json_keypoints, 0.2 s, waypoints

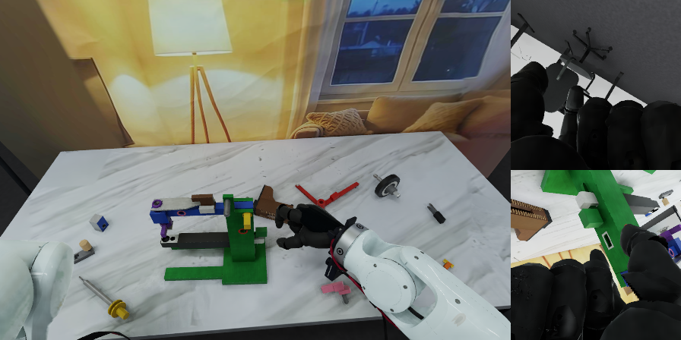R 411 -62 187, 3 90 -44, -100 1 -6, 27, tips 14 -126 203, 26 -148 199, -1 -111 118, 8 -116 107, 22 -114 97. L -189 423 65, -49 79 -38, -82 -57 -12, 32, tips -16 136 199, -6 166 192, -10 125 107, -2 127 93, 8 125 80. Camera 77 -4 704, 72 -1 -70, -4 -100 -2
{"right": {"points": [406.6, -169.6, 240.3, 434.0, -62.1, 188.8, 387.3, -61.9, 185.8], "thumb": [14.1, -126.1, 202.7], "index": [25.7, -147.9, 198.8], "middle": [-0.9, -111.5, 118.3], "ring": [7.6, -115.8, 107.2], "little": [22.1, -113.6, 96.5]}, "left": {"points": [-129.6, 329.2, 110.0, -209.9, 408.6, 61.7, -167.2, 438.3, 67.9], "thumb": [-15.9, 135.5, 198.8], "index": [-5.6, 165.9, 192.2], "middle": [-10.5, 125.1, 107.2], "ring": [-1.6, 126.9, 92.6], "little": [8.3, 124.8, 80.4]}}

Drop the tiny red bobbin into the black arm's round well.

{"right": {"points": [406.7, -169.8, 240.3, 434.9, -62.4, 188.9, 386.6, -62.1, 185.8], "thumb": [14.5, -126.4, 202.4], "index": [25.9, -147.3, 198.4]}, "left": {"points": [-80.3, 322.5, 102.1, -172.1, 389.4, 55.6, -136.1, 425.0, 64.0], "thumb": [-15.8, 135.2, 198.8], "index": [-5.7, 166.1, 192.3]}}
